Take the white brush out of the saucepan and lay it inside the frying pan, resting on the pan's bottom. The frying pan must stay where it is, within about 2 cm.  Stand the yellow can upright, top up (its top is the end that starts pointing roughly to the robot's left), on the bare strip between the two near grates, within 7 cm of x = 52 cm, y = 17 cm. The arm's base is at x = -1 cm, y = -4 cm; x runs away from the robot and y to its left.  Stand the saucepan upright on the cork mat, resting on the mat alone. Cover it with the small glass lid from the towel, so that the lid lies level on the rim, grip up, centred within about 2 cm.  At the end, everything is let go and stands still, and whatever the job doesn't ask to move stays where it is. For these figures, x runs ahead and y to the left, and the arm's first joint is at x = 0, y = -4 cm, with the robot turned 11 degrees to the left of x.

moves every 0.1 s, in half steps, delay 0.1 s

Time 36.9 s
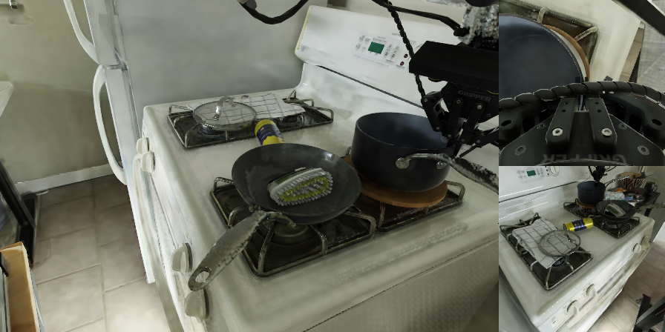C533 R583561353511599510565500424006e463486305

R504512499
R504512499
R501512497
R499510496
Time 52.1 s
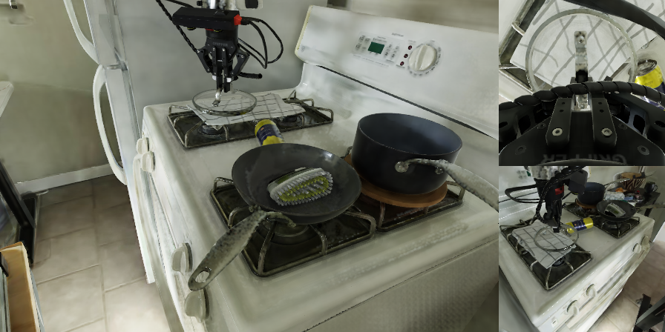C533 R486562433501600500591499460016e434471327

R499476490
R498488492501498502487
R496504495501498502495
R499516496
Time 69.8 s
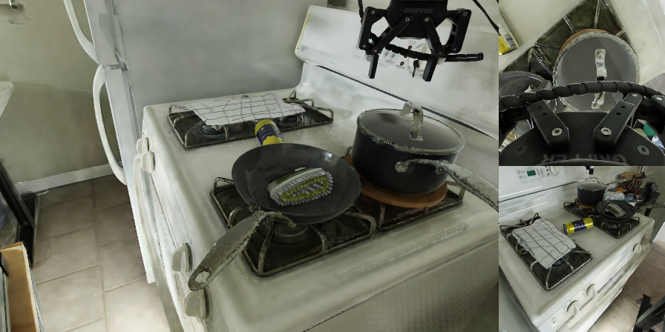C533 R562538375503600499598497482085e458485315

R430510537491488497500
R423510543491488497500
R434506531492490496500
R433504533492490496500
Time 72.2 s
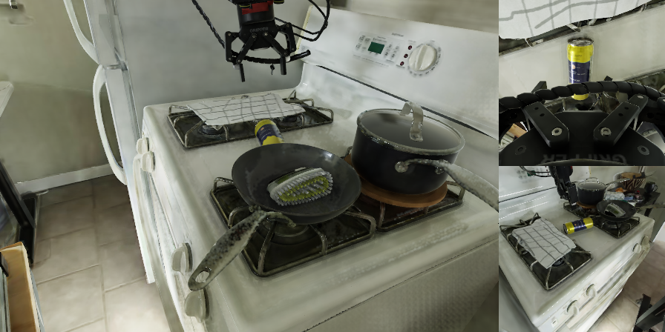C533 R509553416517597483597486519089e436472325

R506544498
R511542495
R515538493
R515534493
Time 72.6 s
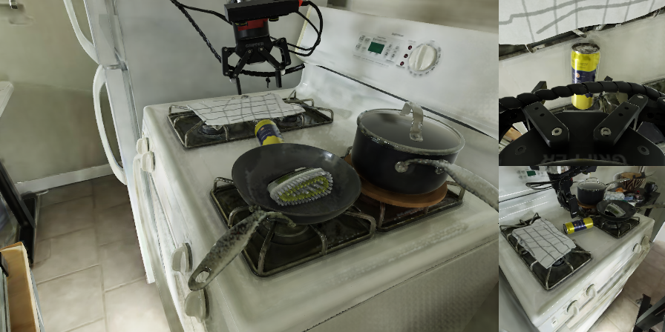C533 R508560416518597482597486520089e436472326

R515528495
R513524496
R514522498
R512520498
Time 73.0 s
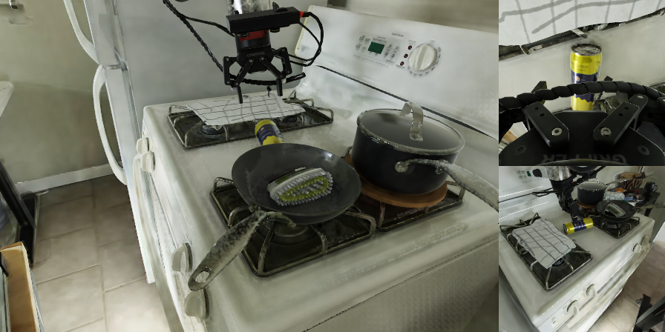C533 R509564415518597482597486520089e437473326

R514520498
R512516498
R512510498
R511506501
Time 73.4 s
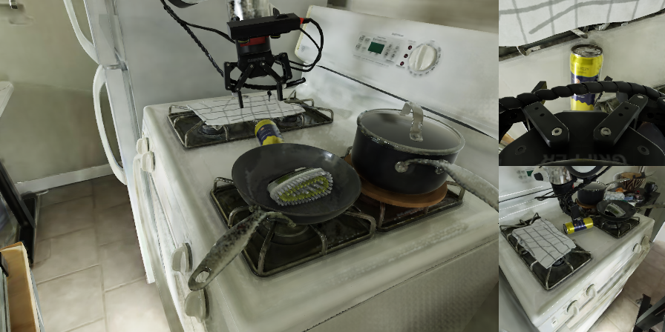C533 R509567414518597482597486520089e438473326

R511504501
R511502501
R509502501
R507502502
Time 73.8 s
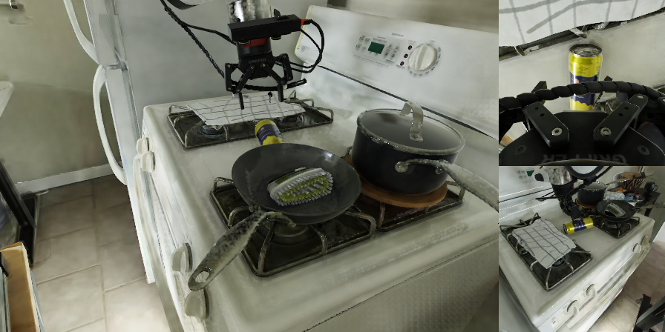C533 R510567414518597483597486520089e438473326

R505500503
R503500503
R501498504
R501498504
R501498504
R501498504
hold
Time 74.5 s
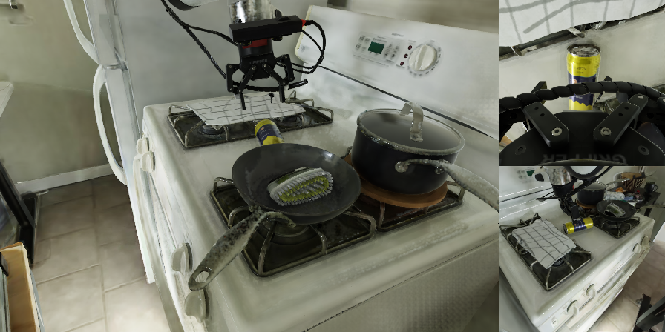C533 R511567414518597483597485519089e438473326

hold
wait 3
R501522496
R506546492
R509562489
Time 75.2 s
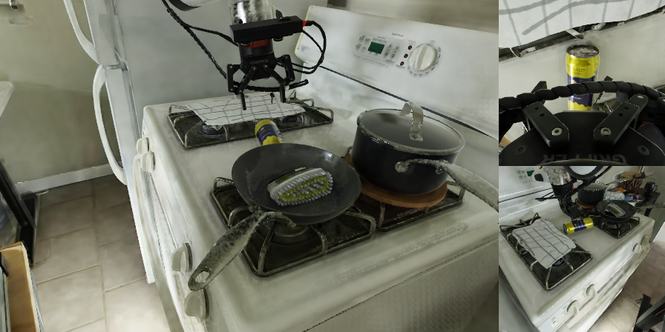C533 R511568414518597483597486519089e439474326

R510568486
R510564484
R506542486
R504530486
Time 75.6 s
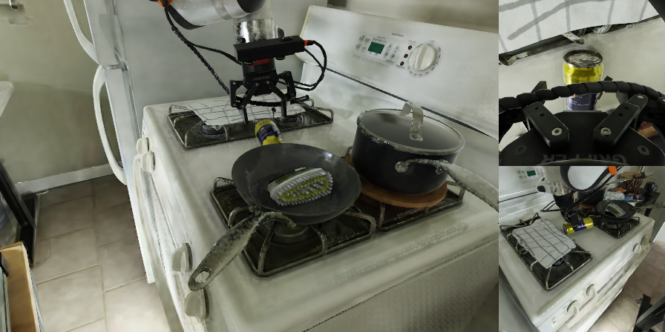C533 R513577414517597482597486520089e441477328

R504522486
R503522484
R503522484
R502524485
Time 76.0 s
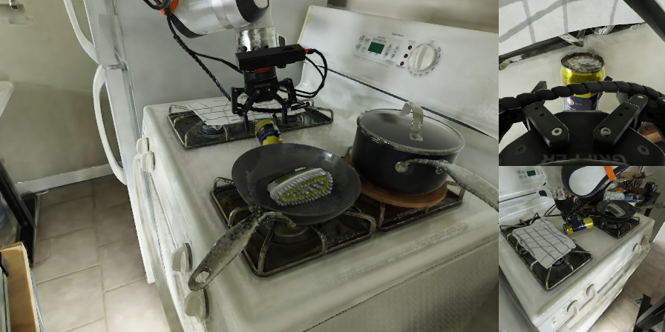C533 R513580413517597482597486520089e442478328

R502524485
R502524485
R502518487
R500512487
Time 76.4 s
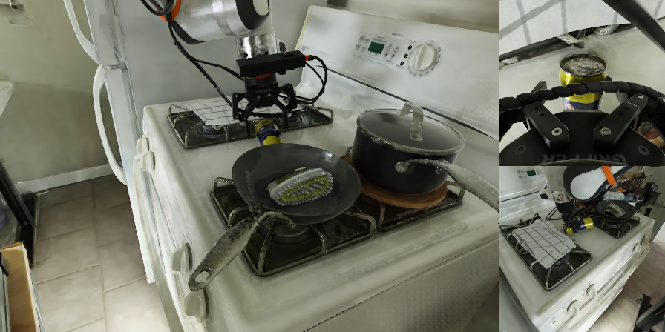C533 R514583413517597482597486520089e443478329

R501508489
R499504490
R499504490
R498504488
